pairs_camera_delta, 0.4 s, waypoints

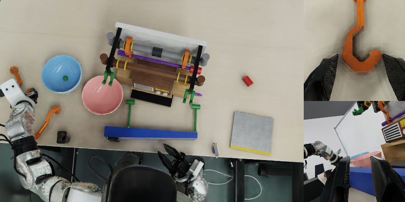R 32 148 851, -64 -72 -28, 54 -67 51, 25. L -427 -24 963, -36 -41 84, 86 -49 12, 56. Camera 940, 0 -26 -97

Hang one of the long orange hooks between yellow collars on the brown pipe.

R: position x=+0 y=+0 z=+0 rotation rx=+0.0 ry=-0.1 rz=+0.1 grip=-1 | L: position x=-1 y=-2 z=+3 rotation rx=+0.0 ry=+0.0 rz=+0.4 grip=-22
